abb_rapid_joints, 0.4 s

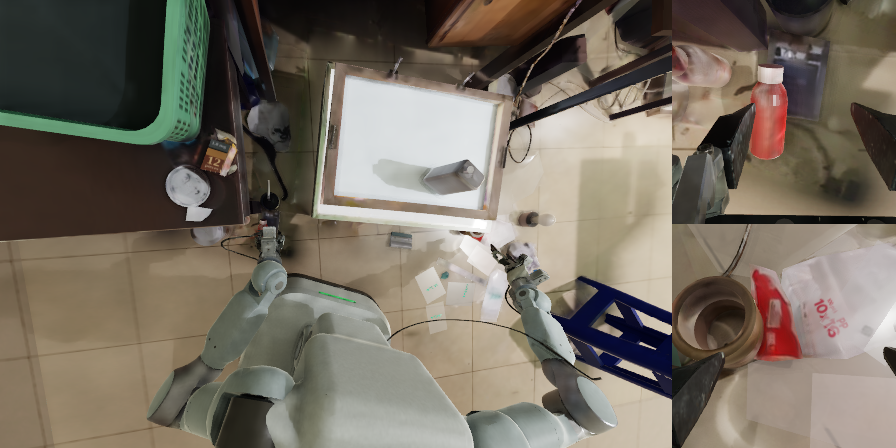R joints -17 18 -69 52 101 -4 -15, 451 -695 156, 57 -9 -82, -17 -99 0, 100. L joints 106 -62 -30 -125 -67 43 -56, 206 337 164, 29 22 -93, 35 -93 -11, 61. Camera 344 249 1089, -3 -17 -99, 32 -94 15
T_ROB_R: MoveAbsJ [-16.5,17.7,-69.4,52.1,100.7,-4.2,-15.1], vmax, fine, tool0;
T_ROB_R: g_MoveTo 100.0;
T_ROB_L: MoveAbsJ [106.4,-61.6,-29.6,-125.4,-66.7,43.2,-56.3], vmax, fine, tool0;
T_ROB_L: g_MoveTo 61.3;

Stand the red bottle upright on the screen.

T_ROB_R: g_MoveTo 101.4;
T_ROB_L: MoveAbsJ [95.5,-49.9,-21.4,-117.5,-93.4,43.3,-73.7], vmax, fine, tool0;
T_ROB_L: g_MoveTo 61.9;
